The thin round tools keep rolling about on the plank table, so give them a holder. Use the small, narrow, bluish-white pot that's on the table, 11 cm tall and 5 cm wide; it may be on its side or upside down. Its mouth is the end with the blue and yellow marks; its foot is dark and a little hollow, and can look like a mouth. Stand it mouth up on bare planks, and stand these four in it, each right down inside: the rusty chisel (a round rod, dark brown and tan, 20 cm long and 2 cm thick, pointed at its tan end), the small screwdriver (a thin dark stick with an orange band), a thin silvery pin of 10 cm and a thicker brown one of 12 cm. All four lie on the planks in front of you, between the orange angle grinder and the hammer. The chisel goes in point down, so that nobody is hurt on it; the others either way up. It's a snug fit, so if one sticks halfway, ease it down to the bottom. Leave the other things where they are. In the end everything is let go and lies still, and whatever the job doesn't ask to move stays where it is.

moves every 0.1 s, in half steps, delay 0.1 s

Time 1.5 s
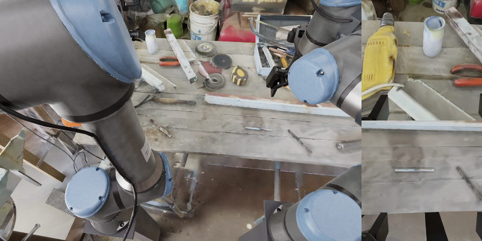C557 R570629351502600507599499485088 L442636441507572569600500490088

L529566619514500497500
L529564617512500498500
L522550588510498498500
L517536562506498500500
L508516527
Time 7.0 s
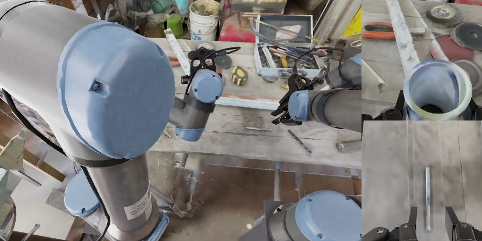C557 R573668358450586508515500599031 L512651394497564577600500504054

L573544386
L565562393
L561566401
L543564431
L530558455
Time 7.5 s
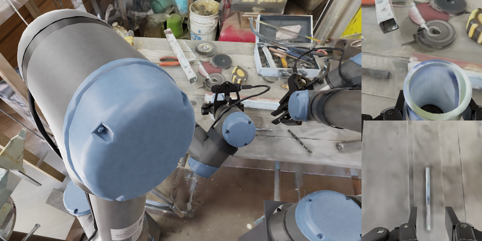C557 R573668358450586508515500599031 L526664370497564577600500504054

L512544485
L506534493
L501520502
L502512499
L502504499
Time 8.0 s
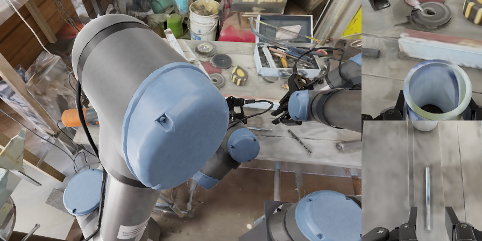C557 R573668358450586508515500599031 L527671368497564577600500504054

hold
hold
hold
R500514500 L500500500500498500521
R500528500 L500500500500498500521
R501560497 L500500500500500500521
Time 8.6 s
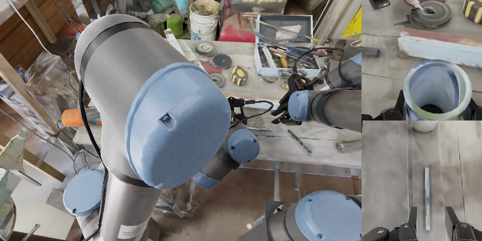C557 R573670359450586508515500599031 L527671368496564577600500505060

R501580497 L500500500500500500515
R500582496
R501568497
R501542497
R501526497
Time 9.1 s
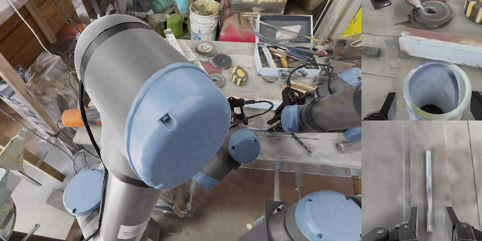C557 R573685359450586508515500599031 L527671368496564577600500505075

R499508498
R499504498
hold
hold
R499504496500502500470 L501490491
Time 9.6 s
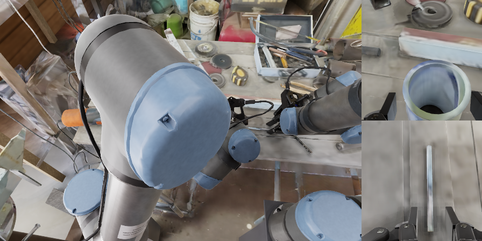C557 R573686359450586508515500599031 L528671368496564577600500505075

R499504496500502500470 L502480482
R499504496500502500471 L501458463
R499502498500500500486 L500442449
R499502498500500500495 L482438445496494500500
R499502498500500500495 L463444452493486498500
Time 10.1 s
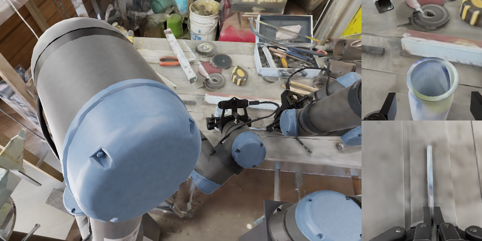C557 R573686358450586509516499599005 L528664361496564577600500505075

R499492498499500498495 L422466473486468497500
R500480500 L393480488482456496500
R493448505497506492495 L368494502476446494500
R485424510498512488495 L367498502476446492500
R466398517494526472495 L367514504477446489500
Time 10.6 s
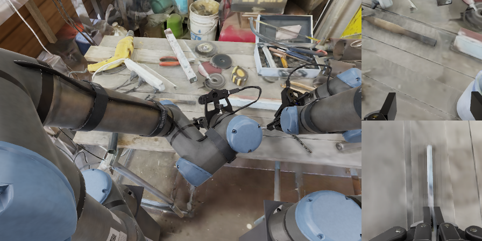C557 R572679358454588509520501598005 L504657357475575561593500538075

R453390522491536463495 L372530505479448489500
R441382526485546454495 L380548504482450487500
R439382525483546453495 L386556504484454487500
R437388525479548454495 L415546502488466490500
R437396525475548456495 L441532501491476493500
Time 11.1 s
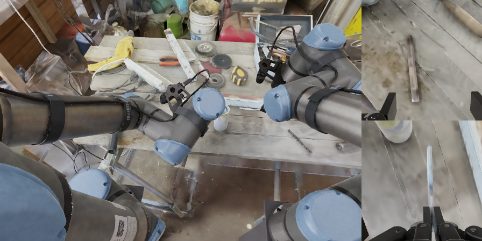C557 R559653363489599506550500586005 L477667358464586537572500569075

R434420524470550458495 L474514499497490497500
R432436523465550457495 L487508499
R430452524460552461495
R430454524457552465495
R431460521455550470495
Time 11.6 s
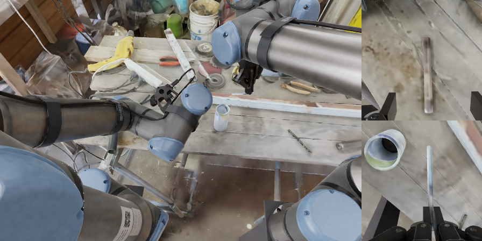C557 R544638369518595475581500559005 L474669358464587535569500572075

R431460521456548474495
R449470517466536483495
R464478513476526487495
R487492505490512495495
R492496503495506498495
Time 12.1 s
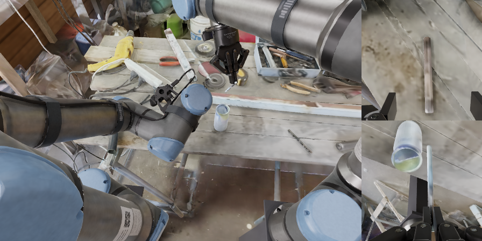C557 R534632372521583449593500537005 L474669358464587535569500572075

hold
hold
hold
hold
R499498498493500498495
R497496492486500497495
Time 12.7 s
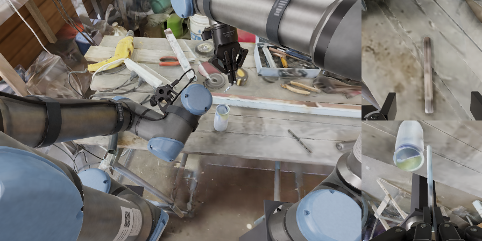C557 R533632372520582447593500536005 L474669358464587535569500572075

R492492484467500491495
R487490475455500487495
R487496475450500486495
R488506474458498490495
R491518482475498495495
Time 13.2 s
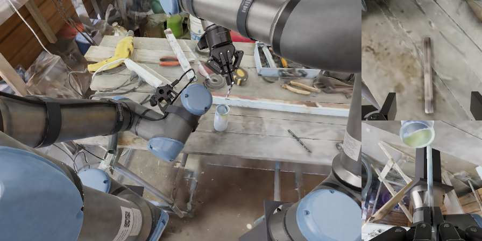C557 R531631367526563426593503535005 L474669358464587535569500572075

R494526489486498497495
R498534494
R499540496
R499550498
R497560499
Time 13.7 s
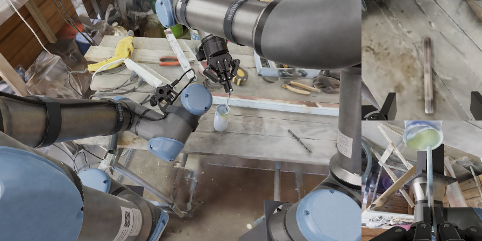C557 R531638366528555421593504536005 L474669358464587535569500572075

R499570498
R499572498
R499564498
R499552498
R499534498
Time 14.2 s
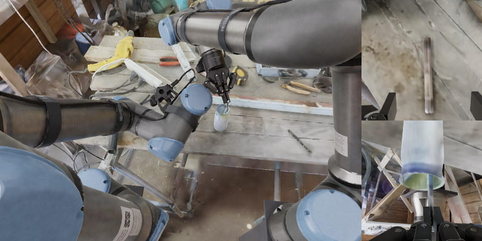C557 R530653366528555421593504536005 L474669358464587535569500572075

R499522498
R499508498
R499504498
hold
hold
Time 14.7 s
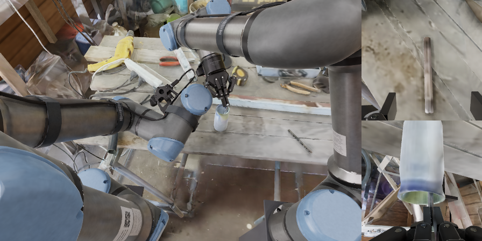C557 R530656366528555421593504536005 L474669358464587535569500572075

R499500498500500500525
R500500500500500500525
R500500500500500500525
R500500500500500500514
R497490510499500498500
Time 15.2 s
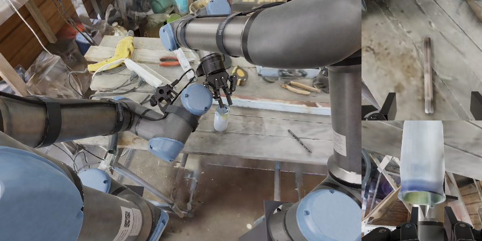C557 R530656365528555421593504536029 L474669358464587535569500572075

R494480519499500496500
R492462537498500494500
R494452547499500492500
R527462526515498499500
R561480497528498507500
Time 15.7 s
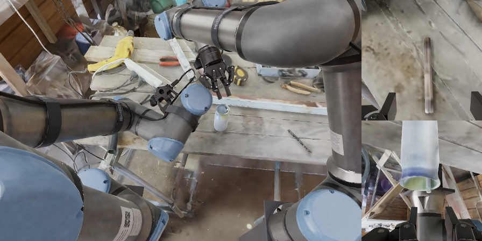C557 R529648372530554422593500536030 L474669358464587535569500572075

R601500461545496518500
R614508449553494521500
R626516436558492523500
R625514439558494523500
R625516439557494526500
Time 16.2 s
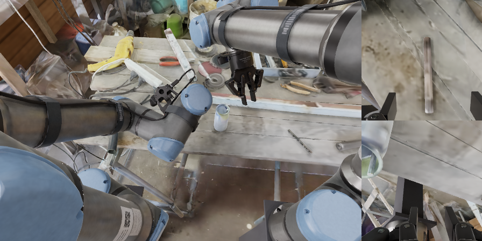C557 R552650362523582447592500540030 L474669358464587535569500572075

R623516440557494526500
R621528440555492527500
R619536441554494525500
R615550442552494525500
R615554442552494525500
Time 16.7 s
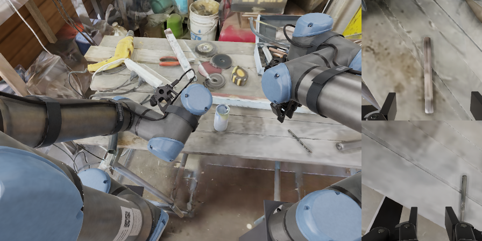C557 R579657349506599489589500545030 L474669358464587535569500572075

R610556445550494526500
R606554446548494525500
R581540459535496519500
R557528470525498514500
R525512487511500507500
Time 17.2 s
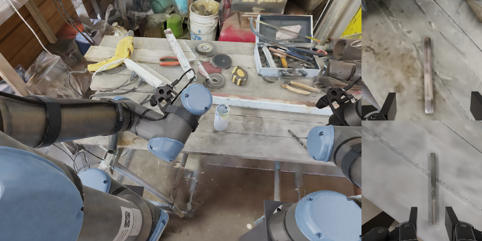C557 R602668337486596525587500549030 L474669358464587535569500572075

R510508492
R500500500
hold
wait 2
R502514499
R503528501
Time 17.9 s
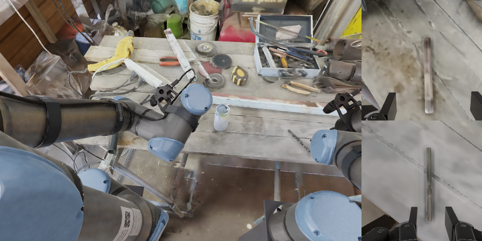C557 R604669336485595527587500548030 L474669358464587535569500572075

R504560499
R504580499
R502580495
R500564496
R499536498
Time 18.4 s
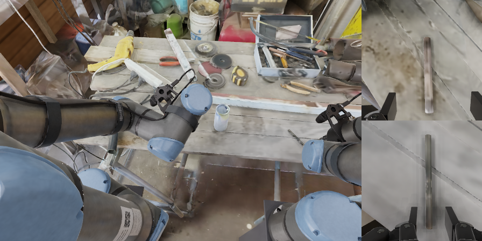C557 R604684336485595527587500548030 L474669358464587535569500572075

R499524498
R500508500
R499504498
hold
hold
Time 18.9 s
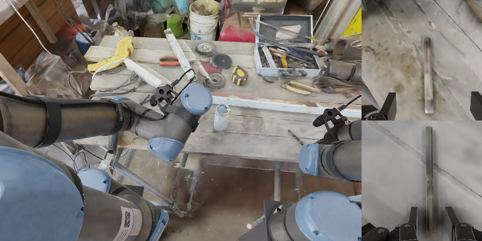C557 R604687336485595527587500548030 L474669358464587535569500572075

hold
hold
R499500498500498500470
R497500499500498500470
R497500499500498500471
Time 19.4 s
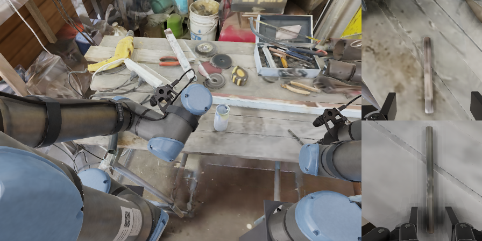C557 R604687336485595527587500549022 L474669358464587535569500572075

R497500499500500500486
R500500500500500500493
R500500500500500500493
R500490500500500500493
R500478500
R488448509497502497493
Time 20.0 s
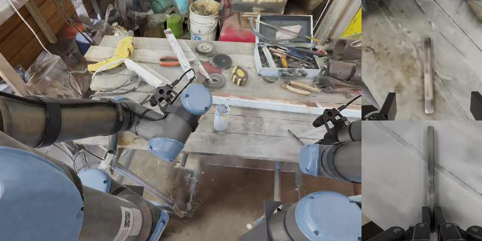C557 R604685336485595527587500549007 L474669358464587535569500572075

R476430515494502496493
R449408530486506490493
R434406535479506489493
R418398543475508486493
R415402542474508488493
